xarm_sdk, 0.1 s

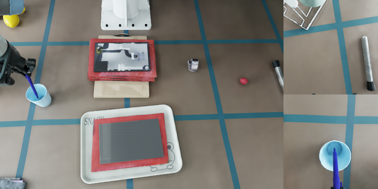R 467 -355 170, -15 1 -99, 0 -100 -1, 12. L 462 846 227, -5 3 -100, -18 -98 -2, 61. Camera 850 2 799, -41 7 -91, 6 100 5
right.set_servo_cartesian([467.5, -354.8, 169.6, -179.5, 8.4, 0.0])
right.set_gripper_position(114)
left.set_servo_cartesian([461.9, 846.3, 227.0, -179.0, 2.9, -10.3])
left.set_gripper_position(588)

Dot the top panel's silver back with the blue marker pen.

right.set_servo_cartesian([466.5, -354.8, 146.6, -179.8, 8.6, 0.0])
right.set_gripper_position(0)
left.set_gripper_position(584)
